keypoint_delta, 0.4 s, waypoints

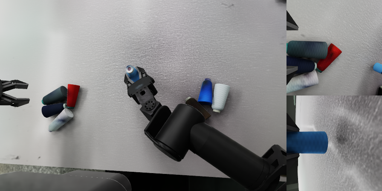R -143 607 179, -44 53 72, -85 0 -52, 37. L -561 586 117, 62 78 7, 41 -24 -88, 63. Camera 698, -17 97 16, 98 17 0

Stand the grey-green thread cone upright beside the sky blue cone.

R497503504469500481532500518 L500502500498501504502499496
